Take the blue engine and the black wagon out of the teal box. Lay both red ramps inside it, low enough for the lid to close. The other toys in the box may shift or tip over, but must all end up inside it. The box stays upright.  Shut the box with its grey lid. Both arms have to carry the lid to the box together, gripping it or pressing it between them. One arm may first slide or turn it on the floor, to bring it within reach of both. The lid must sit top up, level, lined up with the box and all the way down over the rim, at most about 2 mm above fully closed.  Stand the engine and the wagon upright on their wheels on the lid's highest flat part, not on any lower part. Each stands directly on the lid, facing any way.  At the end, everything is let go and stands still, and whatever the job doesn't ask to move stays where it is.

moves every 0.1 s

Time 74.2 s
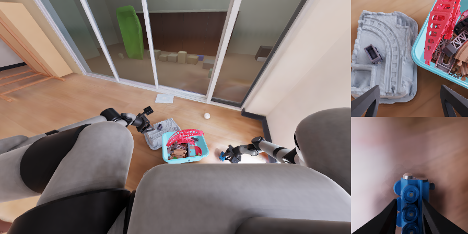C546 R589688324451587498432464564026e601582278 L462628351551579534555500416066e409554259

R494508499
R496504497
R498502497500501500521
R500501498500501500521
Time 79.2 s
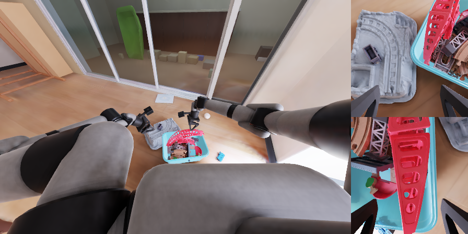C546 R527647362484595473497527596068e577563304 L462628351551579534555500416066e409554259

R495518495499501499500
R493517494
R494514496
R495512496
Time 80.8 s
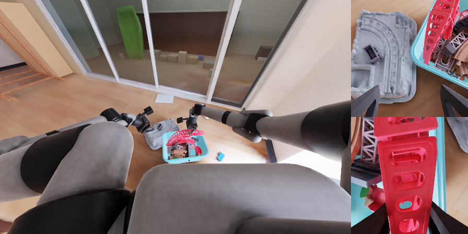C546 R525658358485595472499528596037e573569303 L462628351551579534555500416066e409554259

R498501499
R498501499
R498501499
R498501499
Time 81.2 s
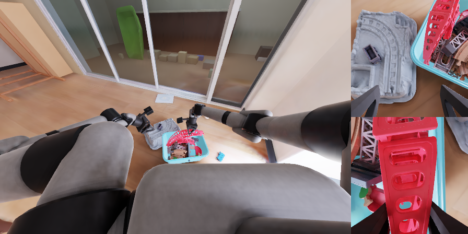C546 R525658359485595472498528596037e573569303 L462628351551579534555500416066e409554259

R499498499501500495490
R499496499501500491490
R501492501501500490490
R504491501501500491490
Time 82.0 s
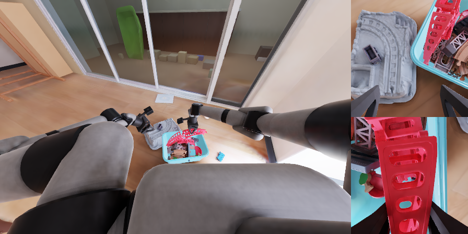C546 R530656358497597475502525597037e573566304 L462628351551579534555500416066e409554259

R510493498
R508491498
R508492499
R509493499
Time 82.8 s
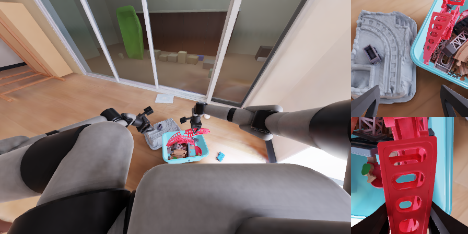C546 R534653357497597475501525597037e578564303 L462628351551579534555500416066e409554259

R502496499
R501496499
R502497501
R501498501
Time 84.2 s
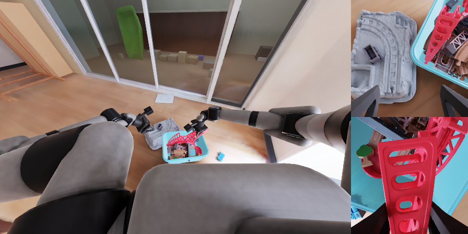C546 R536651349489599490447503584037e595559295 L462628351551579534555500416066e409554259

R508500486512470510490
R506503486508470507490
R503504485505468505490
R500506486503467504490
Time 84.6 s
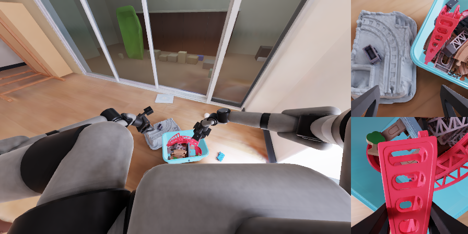C546 R539651344483598493418490556037e600556291 L462628351551579534555500416066e409554259

R500508487501467502490
R497509488501467501490 L508503501500503498500
R493508489501466501490 L517507502499506496500e505516505
R493509493501475502490 L528512503497509492500
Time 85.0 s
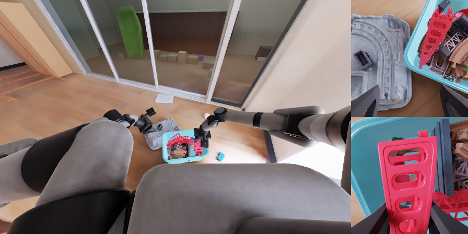C546 R540656337488598486401490510037e596558294 L466630350555578530551498414066e410557259

R494513497501485502490 L533514506497510491500
R496517499501493501490 L537511510498511491500
R497521496 L539513508497512490500
R496521496 L538513508498512490500
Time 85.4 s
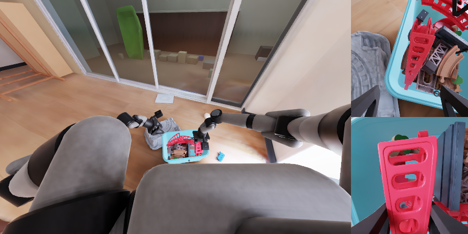C546 R539663337490599486401490497037e592563296 L480638352569571514534486407066e418572265

R497520498 L538512508498511491500
R497518498500500502490 L530508507498509493500
R497516499 L522504506499506495500
R497509499 L510500505501503498500
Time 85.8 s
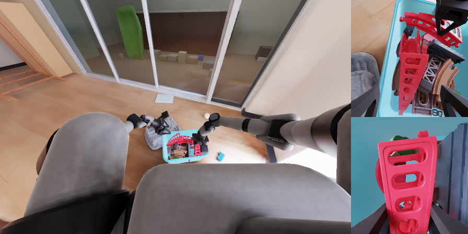C546 R539669336490598486401489497037e589567296 L491642354576565504522481405066e425579271

R497503499 L503500502
R498500500
R498500500
R498500500
R498500501
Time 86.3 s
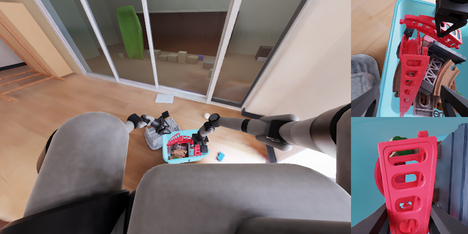C546 R539670336489598486401489497037e589568296 L491642354576565504522481404066e425580271

hold
hold
hold
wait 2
R500500500501500500523
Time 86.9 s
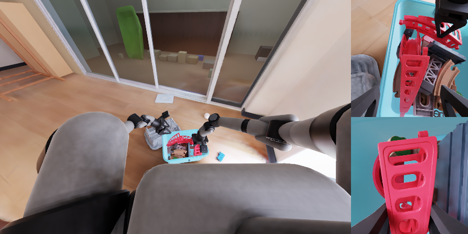C546 R539670337489598486401488497037e589568296 L491642354576565504522481404066e425580271

R500500500501500500523
R500500499500500500520
hold
hold
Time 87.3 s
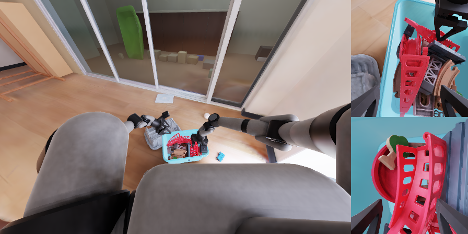C546 R538670337488598487401488497057e589568296 L491642354576565504522481404066e425580271

hold
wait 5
R501493500 L505506499502500498500
R501485500 L510513497505499496500
R503474501 L516523494508498493500
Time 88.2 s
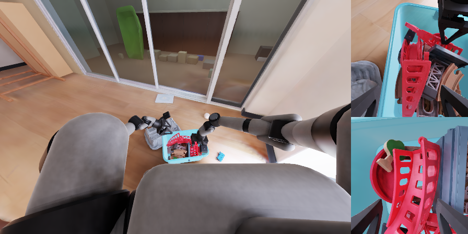C546 R537668335487598486401487497057e590567296 L493643354577563506520485403066e426581271

R506465505 L519532491510498492500
R514461507502500499492 L520533491510497492500
R521462507501500498492 L521529493511497491500
R527465505500501498486 L517520498506498495500
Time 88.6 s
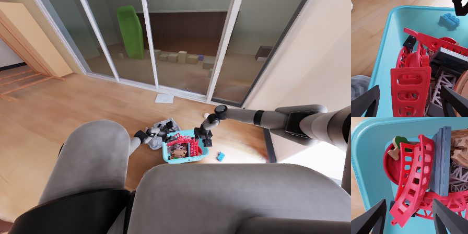C546 R540653337487598486401486497049e596557295 L502655351584552516520499402066e433592265

R526467505501500498491 L514513501
R519476503501500499492 L511505506
R513485502 L509504507
R506493500 L505504503
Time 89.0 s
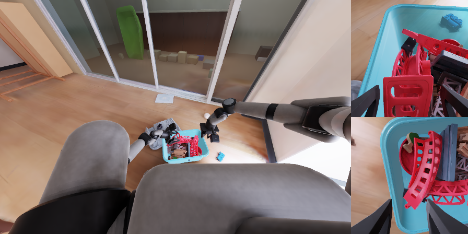C546 R548643338488598488401487497037e601549292 L507659351585550517521499402066e437595266

R502497500 L501502502
R500498500 L498500503501498500460
R500498500 L497500502501498500460
R500498500 L498500502500499500460
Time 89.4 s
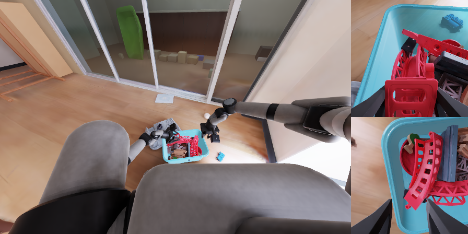C546 R548643338488598487401487497037e601549292 L508660351585550517521499402048e438596266

R500498500 L498500502500499500460
L498500501500499500460
L499500501500499500460
L498500501
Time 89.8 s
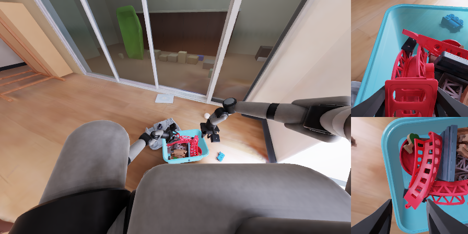C546 R548643338488598487401487497037e601549292 L507660351585550518521499402048e438596266

L499499502
hold
hold
L501488501
L503477501
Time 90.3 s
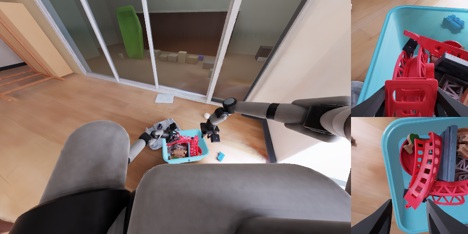C546 R548643338488598487401487497037e601549292 L508657352584550519522499403048e437595266

L505472500
L506473499
L504485497
L503495496
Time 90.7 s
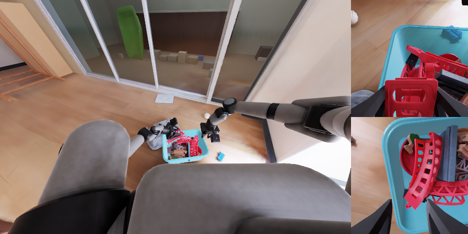C546 R548643338488598487401487497037e601549292 L509648353584550520522500403048e433592265

L502501496
L502502496
L503502496
L503501496
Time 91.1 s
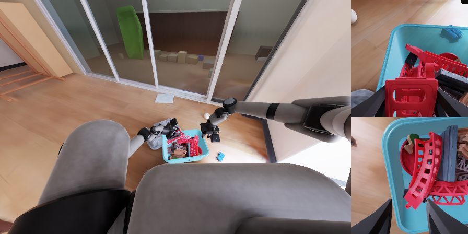C546 R548643338488598487401487497037e601549292 L509649352584550519522500403048e433592265

L502500497
hold
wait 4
L502498503496498503490
L504496505492495506490
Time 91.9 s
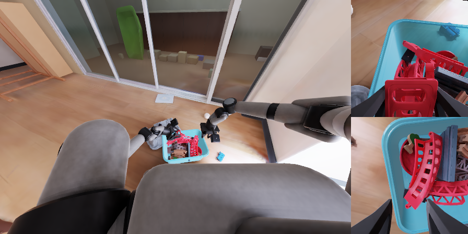C546 R548643338488598487401487497037e601549292 L509650352582554517524494403048e434592267

L509488513486491510490
L512484518481487514490
L512482518481485514490
L510485515482483512490
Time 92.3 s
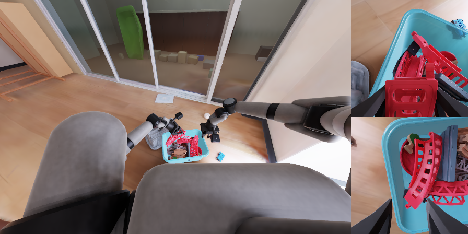C546 R548643338488598487401487497037e601549292 L511647356566574514546475415048e438590276

L500497506484478508490
L495504500488473504490
L485515492488471503490
L486521486486471502490
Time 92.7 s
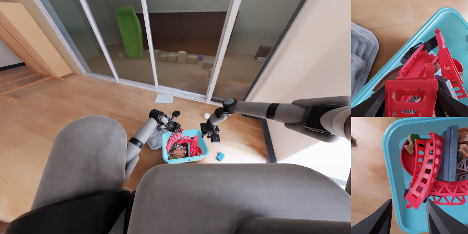C546 R548643338488598487401487497037e601549292 L505650357552583522577467445048e449598274

L485521487486471501490
L483520489487471501490
L488520491490478501490
L495520494493485500490
